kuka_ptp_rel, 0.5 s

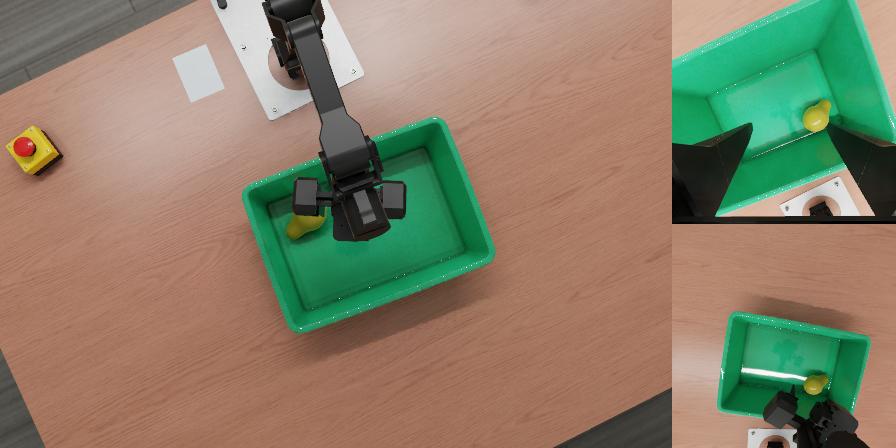R joints -7 93 88 -70 5 21, 342 -57 193, 24 -12 -96, -48 -88 -2, 86. Camera 427 -119 1401, -6 3 -100, 45 90 0

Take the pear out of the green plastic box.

PTP_REL {A1 -5.06, A2 21.82, A3 14.89, A4 -15.09, A5 4.52, A6 14.80}
